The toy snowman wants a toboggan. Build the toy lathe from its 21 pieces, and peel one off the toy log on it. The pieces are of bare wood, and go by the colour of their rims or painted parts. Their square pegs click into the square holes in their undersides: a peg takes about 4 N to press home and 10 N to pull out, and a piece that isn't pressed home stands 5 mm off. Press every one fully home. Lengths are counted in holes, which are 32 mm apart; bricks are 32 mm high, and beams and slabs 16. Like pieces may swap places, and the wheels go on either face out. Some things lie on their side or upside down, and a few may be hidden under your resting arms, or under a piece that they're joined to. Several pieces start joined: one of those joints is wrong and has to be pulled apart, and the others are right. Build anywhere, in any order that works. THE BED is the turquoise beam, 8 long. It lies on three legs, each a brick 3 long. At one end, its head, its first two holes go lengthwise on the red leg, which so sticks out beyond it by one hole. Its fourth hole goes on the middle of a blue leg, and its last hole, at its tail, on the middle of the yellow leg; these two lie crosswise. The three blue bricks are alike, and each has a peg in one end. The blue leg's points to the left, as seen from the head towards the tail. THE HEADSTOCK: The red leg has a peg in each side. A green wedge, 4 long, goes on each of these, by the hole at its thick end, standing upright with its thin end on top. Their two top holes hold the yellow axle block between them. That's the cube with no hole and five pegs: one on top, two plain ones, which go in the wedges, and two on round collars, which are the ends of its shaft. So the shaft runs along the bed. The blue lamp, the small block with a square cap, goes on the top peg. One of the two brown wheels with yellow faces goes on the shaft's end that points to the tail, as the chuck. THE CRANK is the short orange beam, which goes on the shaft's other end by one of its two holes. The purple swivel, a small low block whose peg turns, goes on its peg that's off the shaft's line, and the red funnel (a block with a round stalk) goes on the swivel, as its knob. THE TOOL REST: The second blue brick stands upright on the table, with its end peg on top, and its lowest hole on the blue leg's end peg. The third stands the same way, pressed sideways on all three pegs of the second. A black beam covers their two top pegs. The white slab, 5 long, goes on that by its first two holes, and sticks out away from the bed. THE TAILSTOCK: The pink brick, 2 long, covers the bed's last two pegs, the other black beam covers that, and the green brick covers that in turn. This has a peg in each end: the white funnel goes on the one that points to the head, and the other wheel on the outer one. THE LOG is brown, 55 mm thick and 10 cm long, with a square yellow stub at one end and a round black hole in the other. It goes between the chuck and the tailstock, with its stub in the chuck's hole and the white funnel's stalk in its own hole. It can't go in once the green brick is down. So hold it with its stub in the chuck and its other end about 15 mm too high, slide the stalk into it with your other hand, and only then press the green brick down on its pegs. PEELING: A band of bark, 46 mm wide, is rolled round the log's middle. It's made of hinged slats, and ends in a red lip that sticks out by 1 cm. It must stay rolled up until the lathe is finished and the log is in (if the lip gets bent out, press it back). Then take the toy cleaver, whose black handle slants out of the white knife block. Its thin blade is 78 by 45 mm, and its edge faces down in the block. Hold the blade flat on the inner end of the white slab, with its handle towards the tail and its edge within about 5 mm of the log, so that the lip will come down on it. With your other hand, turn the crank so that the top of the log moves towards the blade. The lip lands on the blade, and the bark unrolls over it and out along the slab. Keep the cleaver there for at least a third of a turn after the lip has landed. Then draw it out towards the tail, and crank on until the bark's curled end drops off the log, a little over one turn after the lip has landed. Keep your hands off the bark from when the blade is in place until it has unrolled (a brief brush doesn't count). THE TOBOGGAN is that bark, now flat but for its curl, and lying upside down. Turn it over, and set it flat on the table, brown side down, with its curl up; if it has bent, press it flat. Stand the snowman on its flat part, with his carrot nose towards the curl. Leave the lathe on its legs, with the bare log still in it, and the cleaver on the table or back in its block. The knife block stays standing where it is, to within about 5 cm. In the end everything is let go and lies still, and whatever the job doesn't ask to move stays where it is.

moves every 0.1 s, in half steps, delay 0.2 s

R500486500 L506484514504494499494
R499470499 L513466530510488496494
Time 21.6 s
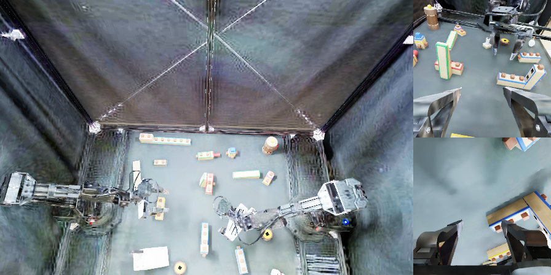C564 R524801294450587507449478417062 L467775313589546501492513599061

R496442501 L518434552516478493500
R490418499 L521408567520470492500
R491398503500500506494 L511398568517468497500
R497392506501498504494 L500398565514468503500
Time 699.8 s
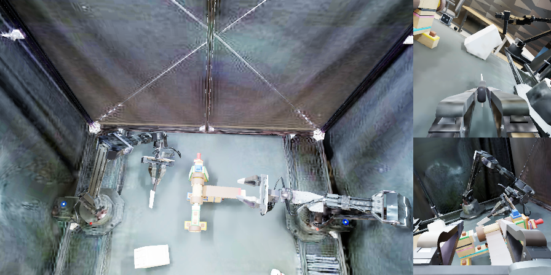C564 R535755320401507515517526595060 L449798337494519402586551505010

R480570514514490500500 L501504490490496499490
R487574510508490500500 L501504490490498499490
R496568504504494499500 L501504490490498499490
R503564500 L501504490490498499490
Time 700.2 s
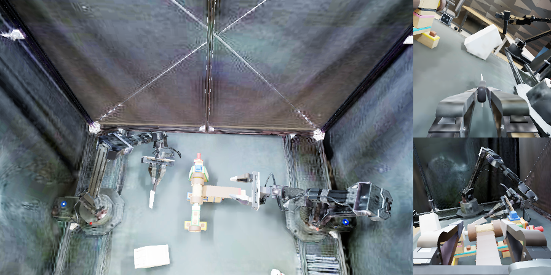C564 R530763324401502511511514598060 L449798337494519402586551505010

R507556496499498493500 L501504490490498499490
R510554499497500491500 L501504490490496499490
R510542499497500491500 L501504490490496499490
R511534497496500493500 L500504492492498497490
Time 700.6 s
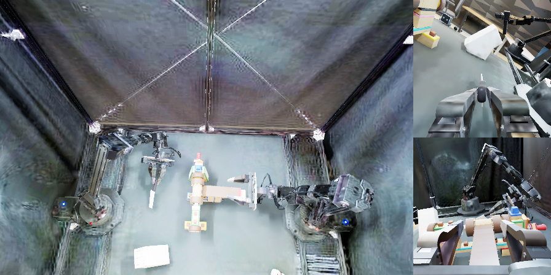C564 R528769324400500508508511599060 L449798337494519402586551505010

R511530497496502493500 L501504490490498499490
R511528497497502491500 L501504490490498499490
R510528496497500491500 L501504490490496499490
R510528493497500491500 L500504492490498499490
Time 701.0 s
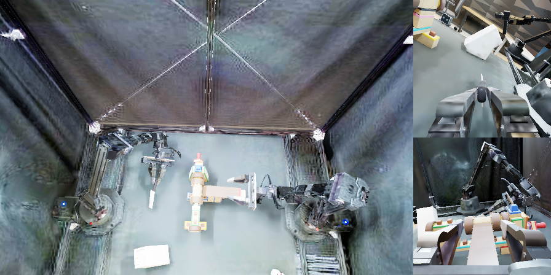C564 R528771325400500509509512599060 L449798337494519402586551505010

R510526493497500491500 L501504490490498499490
R510528493497500491500 L501504490490498499490
R510526493499498493500 L501502490492496497490
R510526493499498493500 L501502490492496497490
R511526494497500491500 L501504490490498499490
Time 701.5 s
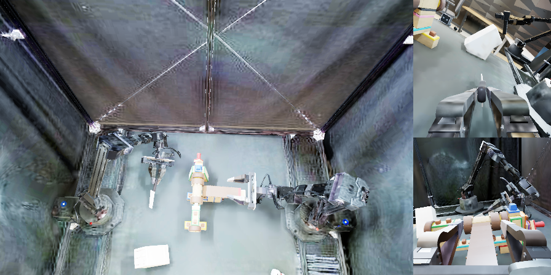C564 R528771325400500509509512599060 L449798337494519402586551505010

R511526494497500491500 L501504490492498497490
R511526494497500491500 L501504490492498497490
R510526493496500493500 L500504492490498499490
R510524493497500494500 L501502490490496499490
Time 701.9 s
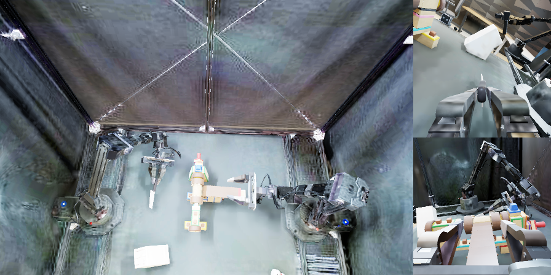C564 R528771325400501509509512599060 L449798337494519402586551505010

R511526494499500493500 L500504492490496499490
R510526493497500491500 L501504490490498499490
R510528493497500491500 L503504492492498497490
R510528493497498491500 L503504492492498497490
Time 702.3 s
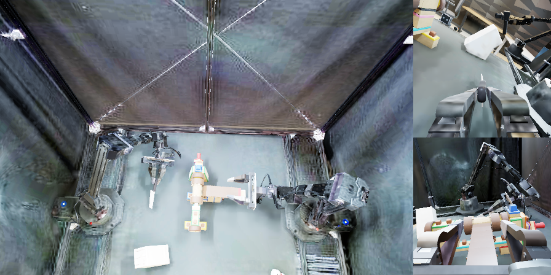C564 R528771325400500509509512599060 L449798337494519402586551505010

R510528493497498491500 L500504492490496499490
R510526493497500491500 L501504493492496497490
R511526494496500493500 L501504490490498499490
R511526494496500493500 L501504490492498497490
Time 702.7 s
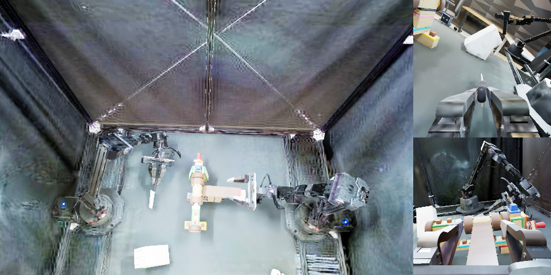C564 R528771325400500509509511599060 L449798337494519402586551505010

R511526494497500491500 L503504492492498497490
R510528493497500491500 L503502492492496497490
R510526493497498491500 L500504492490496499490
R510526493496500493500 L500504492490496499490
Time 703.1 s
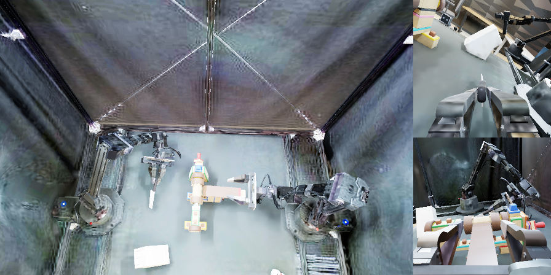C564 R528771325400500509509511599060 L449798337494519402586551505010

R510526493496500493500 L501502490492498497490
R511526494496500493500 L501504490492498497490
R510526493497498491500 L501504490490498499490
R510526493497500491500 L501504490492498497490
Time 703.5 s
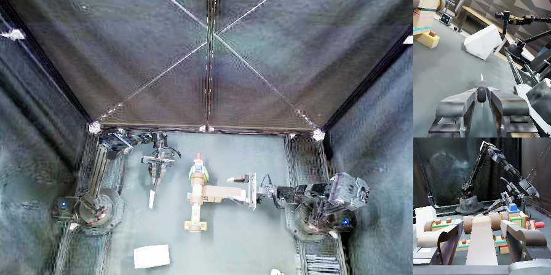C564 R528771325400500509509512599060 L449798337494519402586551505010

R511526494497500491500 L501502490492498497490
R510526493497500494500 L501502490490496499490
R510524493497500494500 L500504492490496499490
R510526493496498493500 L501504493492496497490
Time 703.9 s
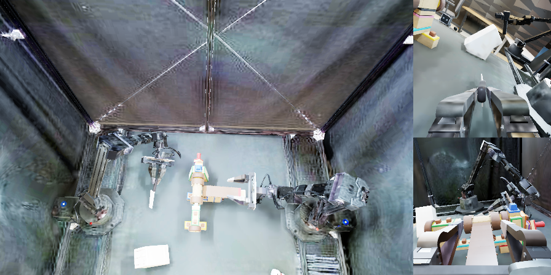C564 R528771325400501509509511599060 L449798337494519402586551505010

R510528493497498491500 L501504490492498497490
R510526493497500491500 L501504490492498500490
R510528496497500491500 L501504490492498497490
R511526494497500491500 L501504490490498499490
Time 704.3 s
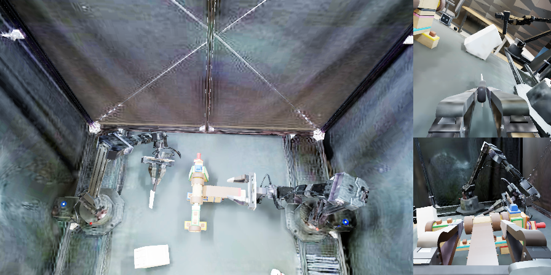C564 R528771325400500509508511599060 L449798337494519402586551505010

R510526493497500491500 L501504490492498500490
R510526493496500493500 L501504493492496500490
R511524494496500493500 L501502490490496499490
R511526494496500493500 L500504492490496499490
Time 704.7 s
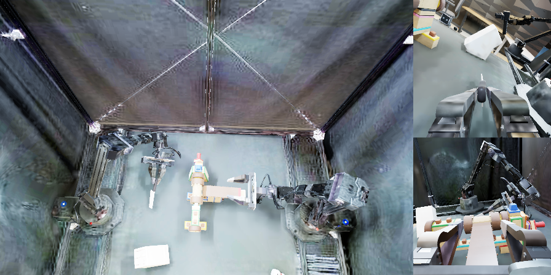C564 R528771325400501509509512599060 L449798337494519402586551505010

R510526493497498491500 L501504490490498499490
R510524493497500491500 L504506490490496499490
R510524493496500493500 L506508489487496499490
R510524493497500494500 L507512487486494497490
R510524493497498494500 L509514486484494496490
R510526493496498493500 L509514489486494497490
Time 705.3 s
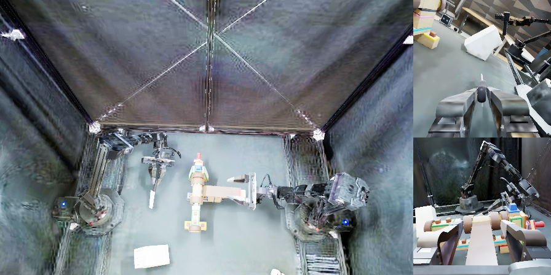C564 R528771325400501509509512599060 L449798337495518402586551505010

R510528493497500491500 L507514490489496497490
R510528496497500491500 L504514490492496497490
R511528494497500491500 L503516492492498497490
R511528494497500491500 L500500500500500500490
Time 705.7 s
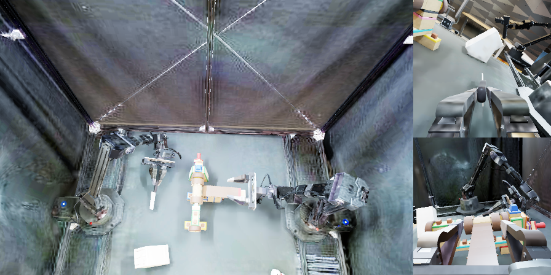C564 R528771325400500509509511599060 L450799336496515401586551504010

R509526494497500491500 L500500500
R510528493497500491500
R510526493497500491500
R510526493497500491500 L503498497
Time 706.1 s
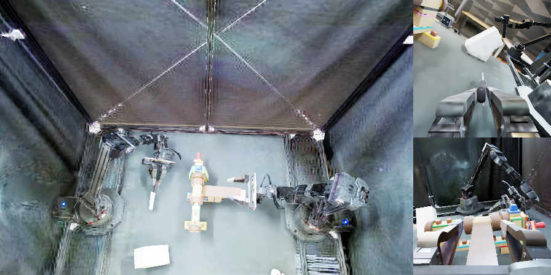C564 R528771325400500509509512599060 L449800336495515401585552504010

R510526493497498491500 L504498499
R511524492497498494500
R510524493497500494500
R509524494496500493500 L503500497
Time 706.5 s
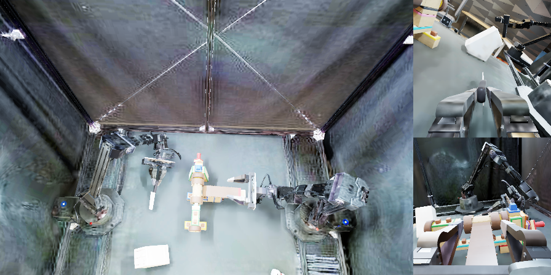C564 R528771325400501509509511599060 L449800336495515401585552504010

R510526493497500491500 L503500497
R510528493497500491500
R510528493497498491500
R510526493497498491500
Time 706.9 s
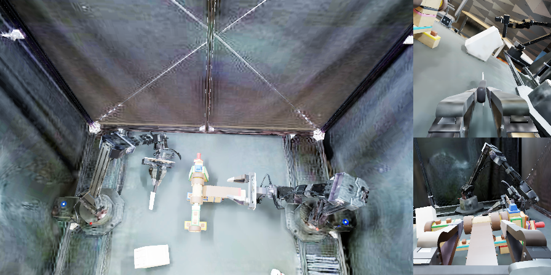C564 R528771325400500509509512599060 L449800336495515401585552504010

R510526493497500491500
R510526493496500493500
R510524493496500493500
R510524493497500494500
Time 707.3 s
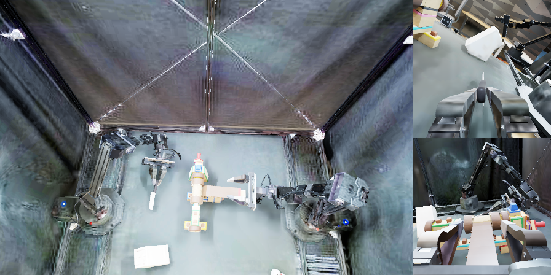C564 R528771325400501509509511599060 L449800336496515401586551504010

R511526494497500491500
R511526492497498491500
R510524493497498491500
R510524493497498494500
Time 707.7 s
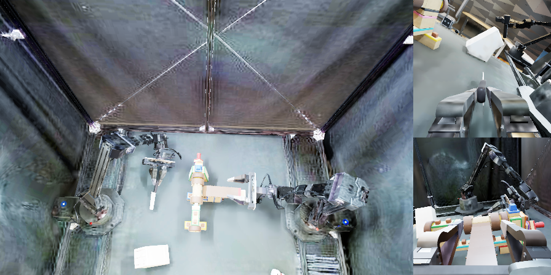C564 R528771325400500509509512599060 L450800336496515401586550504010

R511524494496500493500
R511526494496500493500
R510526496497500491500
R509526494497500491500
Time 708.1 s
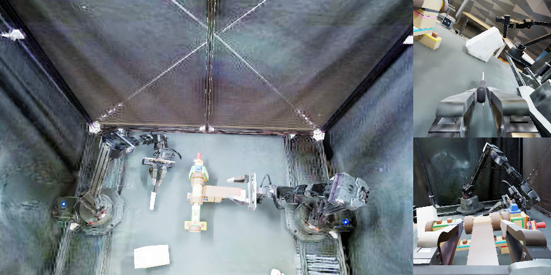C564 R528771325400500508508511599060 L450800336496515401586550505010

R511526494496500493500 L499500499499500501520
R510524496497500494500 L499500499499500501520
R510524496497500494500 L500498500500500500515
R510524496496500493500
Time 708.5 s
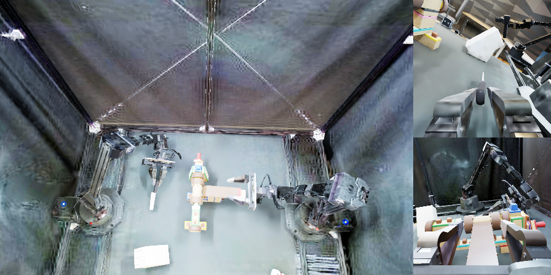C564 R528771325400500508508511599060 L450800336496515401586551504021

R511528494497500491500
R510528496497500491500
R509526494497500491500
R510530493497500491500 L501498513
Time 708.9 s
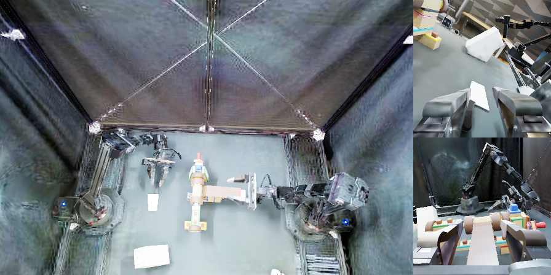C564 R528771325400500508508511599060 L450800336496515401586551504029

R510534493497500491500 L501496527
R511538494497500491500 L505488545504502504500
R511542494497500491500 L505484559510504510500
R511542494496500493500 L511472528527508521500
R511544492496500493500 L516464496542510531500
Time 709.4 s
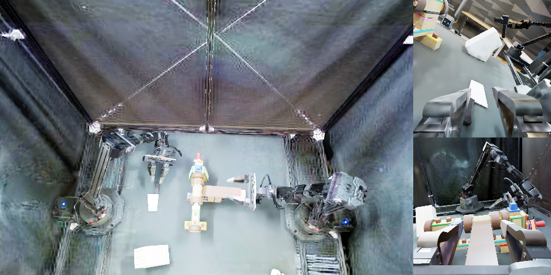C564 R528772325400500509509511599060 L450798340495516401586552504029

R511542494497500491500 L520450472555512533500
R511540492497500491500 L521444462561512530500
R511538492497498491500 L514444458563504527500
R513538490497498491500 L512444458565500523500
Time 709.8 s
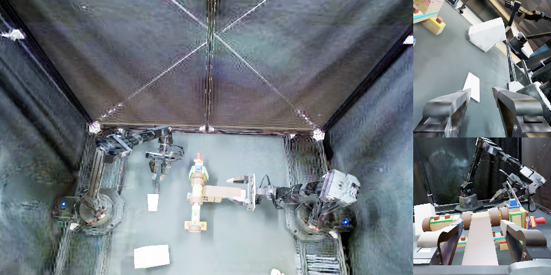C564 R528775325400500509509512599060 L452792340484537408574566514029

R511534492497498491500 L510440459566494516500
R513528493497500491500 L509438458565490512500
R513526493499500493500 L505438459564484505500
R513526493499500493500 L503438460564480499500
